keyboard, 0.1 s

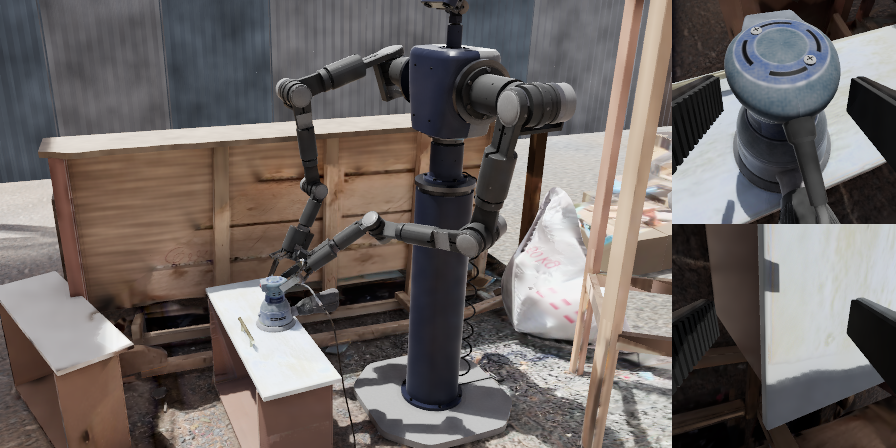R -191 908 1920, -41 89 -22, -80 -46 -38, 73. L -164 818 1716, -80 60 -3, -3 0 100, 72. Camera 1333, 0 34 94, 100 0 0

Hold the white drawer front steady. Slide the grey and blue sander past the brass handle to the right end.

R> d4 r17 s11 k3 e3 l1 z2 L> d12 r10 s9 k2 e1 l1 z3
